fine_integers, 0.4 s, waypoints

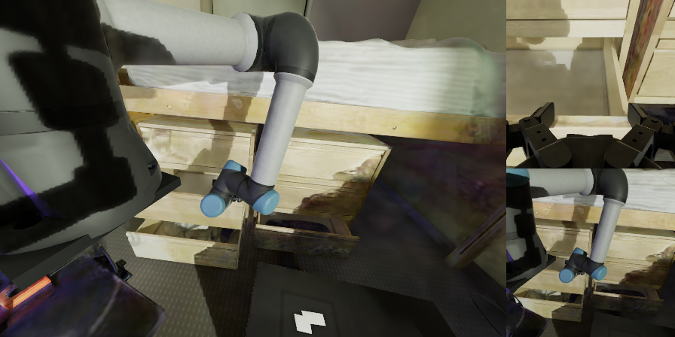R 484 104 -679, 80 27 -53, 32 -95 0, 85. Camera -62 -218 -172, 82 31 -48, 39 -92 7
48361,10424,-67875,-25847,-4185,-14331,8495

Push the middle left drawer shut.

46532,9646,-68439,-24889,-3979,-15760,8500
